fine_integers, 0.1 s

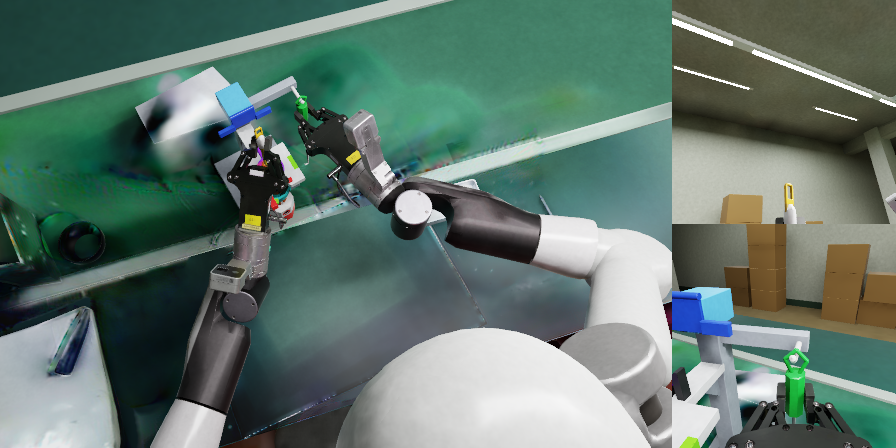R 587 -152 243, 98 19 -2, 19 -98 0, 17. L 520 -44 353, 56 -51 66, -67 -74 0, 12. Camera 153 50 1059, 28 -17 -95, -52 -86 0
58683,-15156,24287,-21484,-2024,-20964,1722,52016,-4374,35310,10123,-3946,22267,1156

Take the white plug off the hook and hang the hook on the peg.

59269,-15118,24295,-21425,-2030,-21000,0,52002,-4385,35322,10122,-3941,22265,0
